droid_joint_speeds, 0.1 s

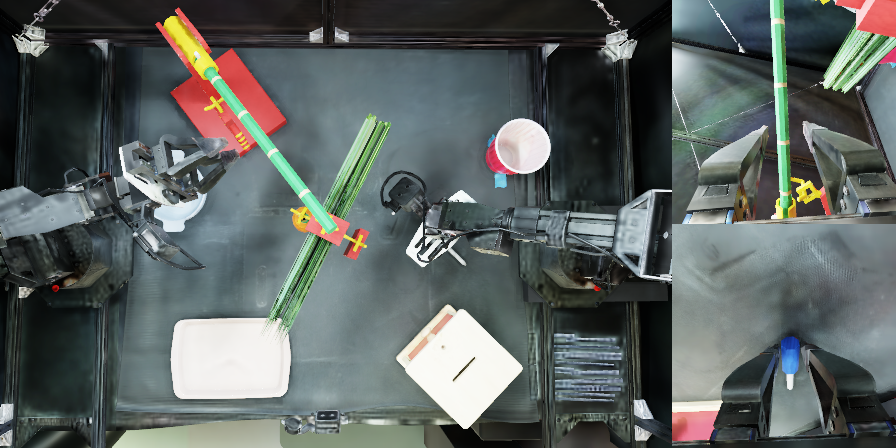R joints -11 4 44 5 47 29, 32 -217 15, -8 -9 -99, 73 -68 0, 20. L joints 26 -35 62 16 -38 64, 132 135 343, 27 -95 15, -15 -20 -97, 33. Camera -6 4 1005, 6 -2 -100, 0 -100 2

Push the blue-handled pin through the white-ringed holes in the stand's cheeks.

[0.02, 0.02, -0.03, -0.03, 0.02, 0.07, 1.00, 0.00, 0.00, 0.00, 0.00, 0.00, 0.00, 0.49]
